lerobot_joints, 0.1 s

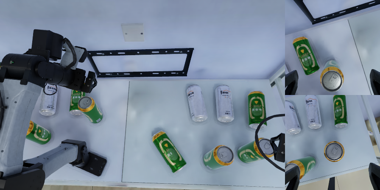R joints -6 64 84 -80 -8 -11, 235 -308 289, 50 9 -86, 14 -99 -2, 98. L joints 14 63 79 -78 5 8, 228 350 265, 46 3 -89, 7 -100 1, 98. Camera -1 3 787, 42 21 -88, 37 -93 -5
{"right_j1.pos": -5.7, "right_j2.pos": 64.1, "right_j3.pos": 83.8, "right_j4.pos": -80.3, "right_j5.pos": -8.0, "right_j6.pos": -11.1, "right_grip.pos": 100, "left_j1.pos": 13.6, "left_j2.pos": 63.2, "left_j3.pos": 78.8, "left_j4.pos": -78.3, "left_j5.pos": 5.0, "left_j6.pos": 8.3, "left_grip.pos": 100}

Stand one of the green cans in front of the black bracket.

{"right_j1.pos": 0.7, "right_j2.pos": 56.7, "right_j3.pos": 76.9, "right_j4.pos": -77.2, "right_j5.pos": -9.3, "right_j6.pos": -10.3, "right_grip.pos": 100, "left_j1.pos": 13.7, "left_j2.pos": 54.1, "left_j3.pos": 69.9, "left_j4.pos": -75.1, "left_j5.pos": 3.2, "left_j6.pos": 5.0, "left_grip.pos": 100}
